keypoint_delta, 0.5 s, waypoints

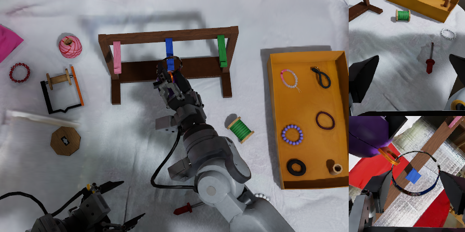R -10 979 435, -33 24 91, -64 -77 -3, 61. L -92 1054 159, 74 48 47, 56 -7 -82, 88. Camera 1229, 0 95 32, 100 0 0

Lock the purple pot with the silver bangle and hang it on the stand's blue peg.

R501519520475468499527531502 L500500500503500496497500504
